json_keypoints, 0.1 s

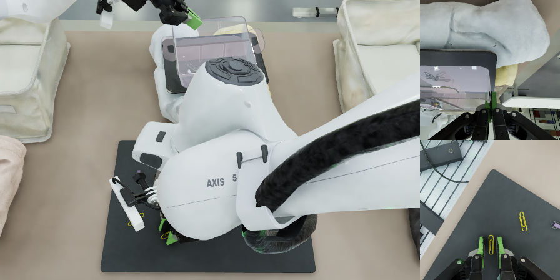R 282 60 18, -19 29 -94, 84 54 0, 21. L 670 28 136, 5 -63 -77, 99 12 -4, 3. Camera 1 0 701, 57 -1 -82, 0 -100 1
{"right": {"points": [305.1, 25.7, 130.6, 265.1, 49.3, 18.0, 299.6, 71.5, 17.9]}, "left": {"points": [664.5, 104.5, 229.1, 681.3, 29.8, 135.9, 658.5, 27.0, 136.9]}}

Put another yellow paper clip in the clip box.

{"right": {"points": [305.1, 25.7, 130.6, 265.9, 49.8, 18.0, 298.8, 71.0, 17.9]}, "left": {"points": [664.4, 104.6, 229.0, 679.8, 29.7, 136.0, 659.9, 27.3, 136.8]}}
